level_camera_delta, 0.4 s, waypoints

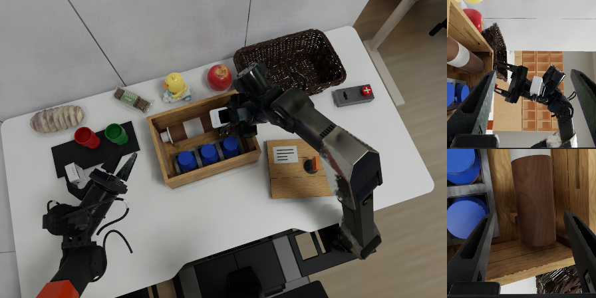R 9 734 290, -56 82 15, -20 -30 93, 61. L -215 642 174, 46 1 89, 0 -100 1, 67. Camera 855, 0 96 27, 100 0 0

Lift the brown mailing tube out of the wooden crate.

R510500513502490498501 L500500500501500500501
